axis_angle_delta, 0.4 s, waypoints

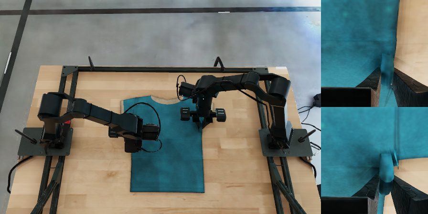R 73 -153 17, -39 -2 -92, -4 -100 4, 12. L 57 140 17, 38 1 -93, 3 100 2, 12. Camera -314 42 1051, 42 -2 -91, 0 -100 2

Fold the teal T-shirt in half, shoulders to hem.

right position: 0.0 0.0 0.0; rotation: -0.56 -0.39 0.73 0.5; gripper: 0.0
left position: -0.1 -1.3 3.1; rotation: -0.29 0.15 0.95 0.6; gripper: 0.0
